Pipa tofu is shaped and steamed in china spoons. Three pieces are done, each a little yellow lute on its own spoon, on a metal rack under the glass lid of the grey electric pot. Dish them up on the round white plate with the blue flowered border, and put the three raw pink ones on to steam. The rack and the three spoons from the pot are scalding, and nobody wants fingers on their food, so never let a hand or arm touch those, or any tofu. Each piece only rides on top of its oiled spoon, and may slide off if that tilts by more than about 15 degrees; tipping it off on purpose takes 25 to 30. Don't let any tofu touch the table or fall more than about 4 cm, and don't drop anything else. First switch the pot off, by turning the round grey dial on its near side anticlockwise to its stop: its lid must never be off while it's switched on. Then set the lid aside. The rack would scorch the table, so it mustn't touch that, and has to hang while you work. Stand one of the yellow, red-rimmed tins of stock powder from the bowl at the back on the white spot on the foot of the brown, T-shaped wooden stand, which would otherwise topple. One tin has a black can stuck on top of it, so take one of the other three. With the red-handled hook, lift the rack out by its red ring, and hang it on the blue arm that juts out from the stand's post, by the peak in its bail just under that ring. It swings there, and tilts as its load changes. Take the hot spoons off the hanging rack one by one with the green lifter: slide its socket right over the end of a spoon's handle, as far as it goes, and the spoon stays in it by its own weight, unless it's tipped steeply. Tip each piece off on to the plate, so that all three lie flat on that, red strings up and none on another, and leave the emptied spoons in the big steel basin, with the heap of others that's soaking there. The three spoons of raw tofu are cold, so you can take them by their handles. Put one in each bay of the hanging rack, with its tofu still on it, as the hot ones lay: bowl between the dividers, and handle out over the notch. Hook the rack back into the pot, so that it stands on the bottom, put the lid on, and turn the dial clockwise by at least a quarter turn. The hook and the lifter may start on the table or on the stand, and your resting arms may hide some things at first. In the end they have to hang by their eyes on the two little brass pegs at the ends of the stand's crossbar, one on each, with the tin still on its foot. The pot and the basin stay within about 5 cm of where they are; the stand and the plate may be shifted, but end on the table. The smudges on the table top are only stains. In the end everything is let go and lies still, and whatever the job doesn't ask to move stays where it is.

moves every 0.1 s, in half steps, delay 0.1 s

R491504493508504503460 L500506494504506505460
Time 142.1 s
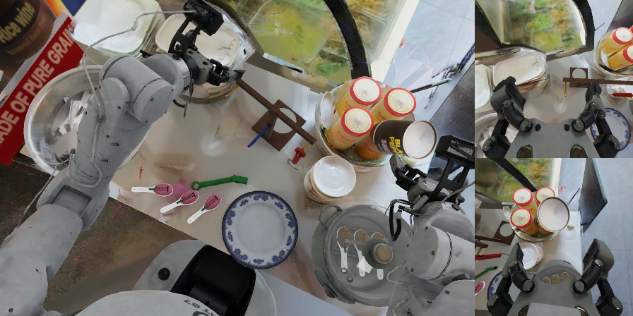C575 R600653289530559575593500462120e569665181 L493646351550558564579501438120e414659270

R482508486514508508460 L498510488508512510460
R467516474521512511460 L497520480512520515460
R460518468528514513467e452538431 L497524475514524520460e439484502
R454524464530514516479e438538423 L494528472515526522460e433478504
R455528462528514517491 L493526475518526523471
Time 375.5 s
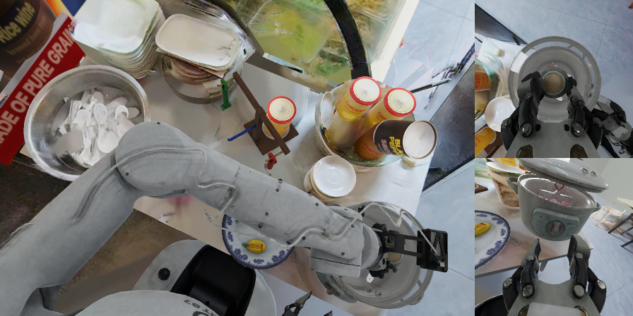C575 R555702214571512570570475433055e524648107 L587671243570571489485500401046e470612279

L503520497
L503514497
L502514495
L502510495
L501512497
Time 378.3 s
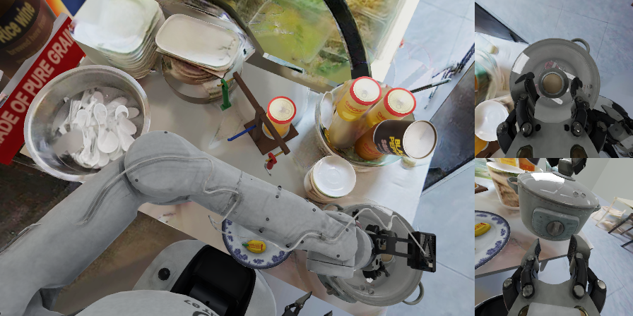C575 R556702214571513570570475433055e524648107 L586678242569571490485500401065e469616279

R526500522e474510510 L459448509
R520498518e458506508 L445456513
R518502508 L444464511
R514502509 L446472510
R512500510e463504510 L448480509e452502527
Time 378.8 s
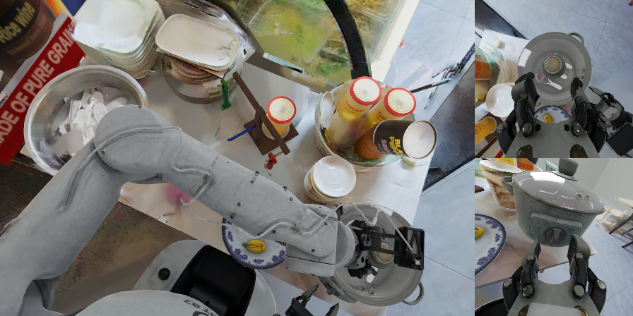C575 R560703218571513570570475434055e520650109 L575668244570571490485501401065e461611286

R509500507e450500511 L454486509e457506523
R510504498 L463490504
R507504502 L470492505
R503502503e472500506 L476494505
Re464498507 L481494505
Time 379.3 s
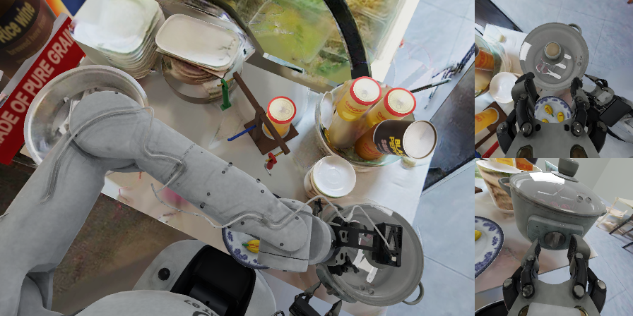C575 R562703220570512570570475434055e515650110 L565665246570571489485500401065e452611291

R502502495 L484494504
R501502497 L485494506
L487494505
Re479498506 L487494505
Re476496505 L489494504
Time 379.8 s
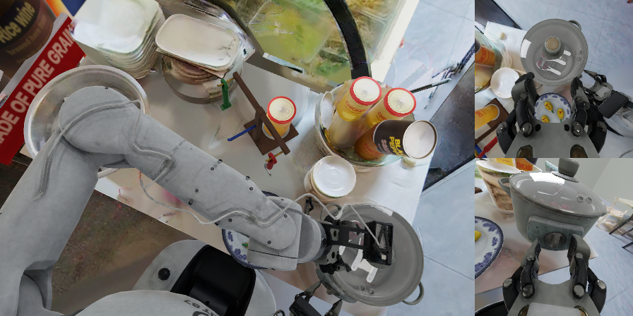C575 R562703221570512570571475434055e510650111 L561664246570571489485501401065e449610292

R502502495 L493496505
L497498503
hold
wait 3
R500500500499500498494
R500500500499500498494
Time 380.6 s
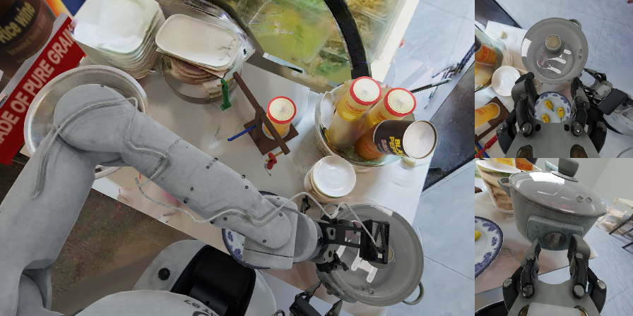C575 R562703220571512570570474434053e508649112 L560664247570571490485501401065e448610293

R500498500500500500489
R500498500500500500489
R501498502500500500489
R501498502500500500489
R501498502500500500489
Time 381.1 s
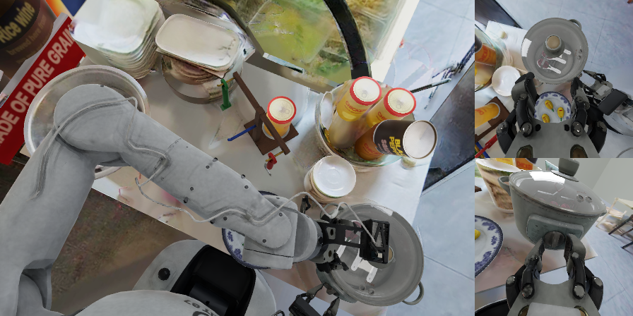C575 R562703220571512570570474434040e508649112 L560664247570571490485501401065e448610293

R501498502500500500494
R501498502500500500494
R501498502500500500494
R501498502500500500504
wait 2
R501498502520504518500
R501498502538508537500
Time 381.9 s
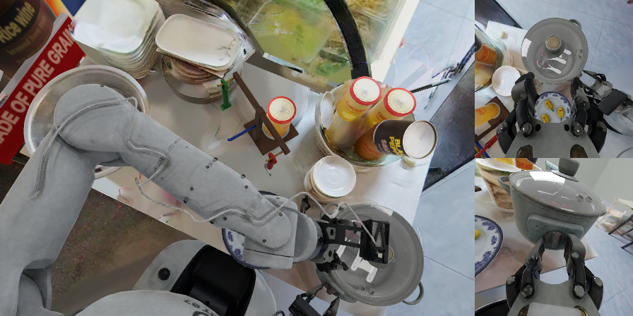C575 R562703220571512570571482432040e507649112 L560664247570571490485501401065e448610293

R501498502551510549500
R501498502559510559500
R502498499562510560500
R502498499562512560500
R502498499562512560500
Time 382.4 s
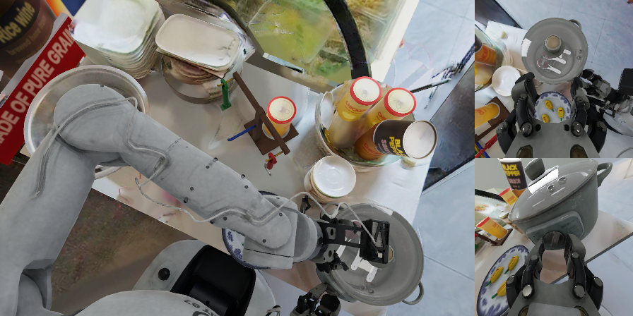C575 R562703220571513570554555436039e503648113 L560664247570571490485501401065e448610293

R502498499562512560500
R502498499561512558500
R503498501561510558500
R503498501558510557500
R501500502556510556504
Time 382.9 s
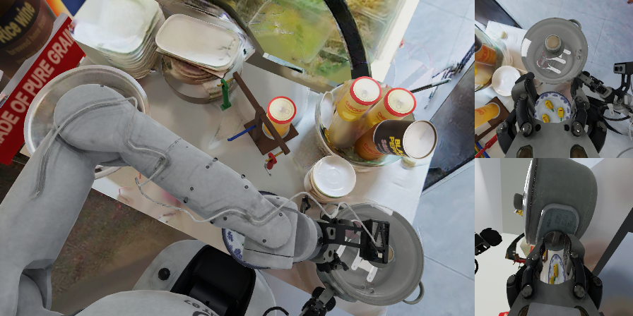C575 R562702220571512569503598479036e502648113 L560664247570571490485501401065e448610293

R501498502538506537500
R501498504517502517500
R501498504507500506500
R501498504
R501498504
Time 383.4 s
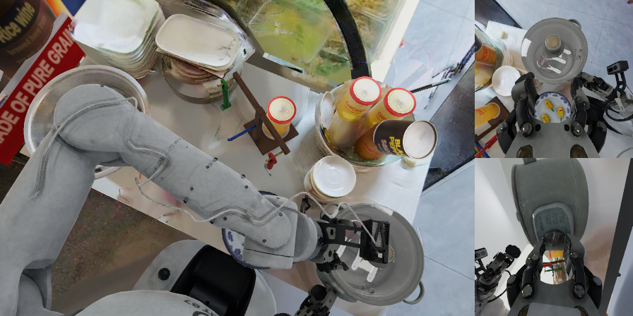C575 R562702220571513569485599497036e504648113 L560664247570571490485501401065e448610293

R501498504
R501498504
R501498504
R501498504
R501498504
R501498504502500499514
R501498504502500499514
R501498504500500500510
hold
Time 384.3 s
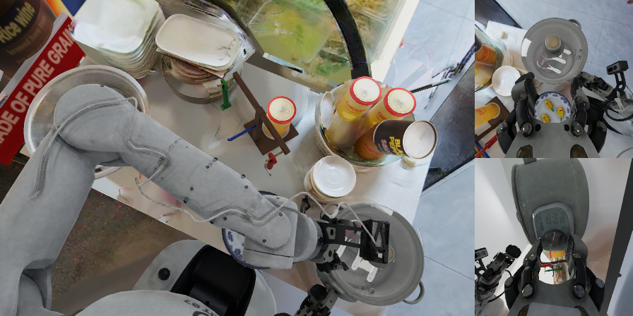C575 R562702220571513569485599497049e504649113 L560664247570571490485501401065e448610293

hold
R501496502
R501496502
R501496502
R501496502
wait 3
R488496490
R477494479
R478500481
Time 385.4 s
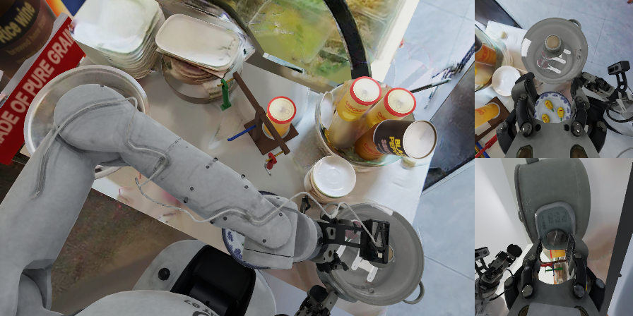C575 R560701218571512569485599498049e503647112 L560664247570571490485501401065e448610293

R482498486494498496500
R484492487493498492500
R483494485493500494500
R485496489494500496500
R488496490495500498500
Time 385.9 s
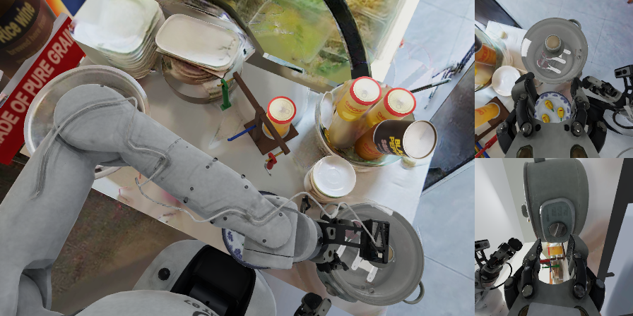C575 R556700215571512569490599493049e500643110 L560664247570571490485501401065e448610293

R493498494
R491496493494500496500
R486492492491498493500
R491496493494500496500
R497500497
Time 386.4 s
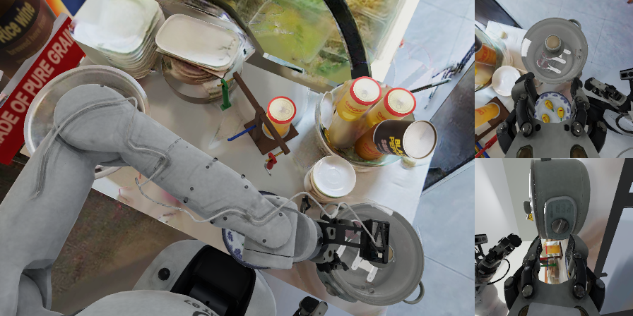C575 R555698213572512569494599488049e498640110 L560664247570571490485501401065e448610293

hold
hold
hold
hold
hold
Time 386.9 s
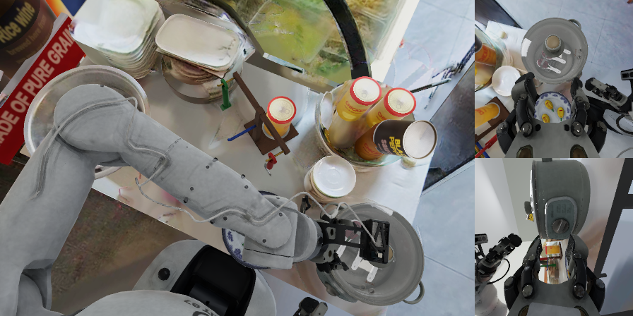C575 R554698213572512569494599488049e498640110 L560664247570571490485501401065e448610293

hold
hold
hold
hold
hold
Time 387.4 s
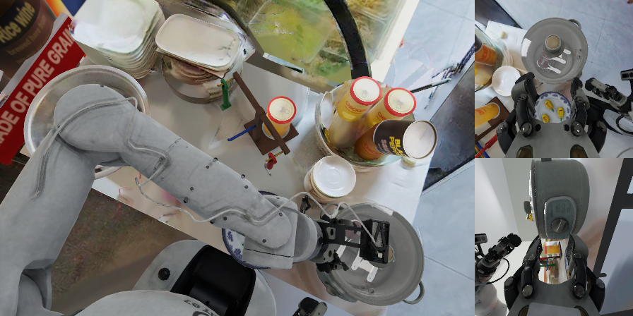C575 R554698213572513569494599488049e498640110 L560664247570571490485501401065e448610293

hold
hold
hold
hold
hold
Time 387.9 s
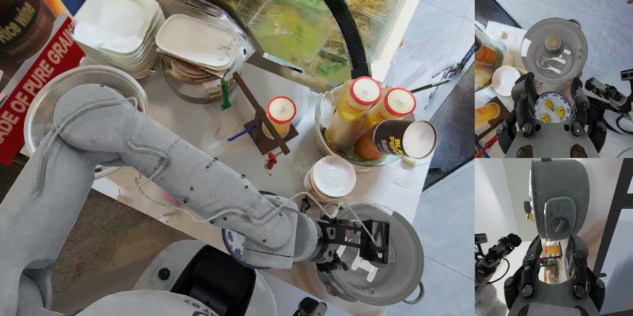C575 R554698213572513569494599488049e498640110 L560664247570571490485501401065e448610293

done
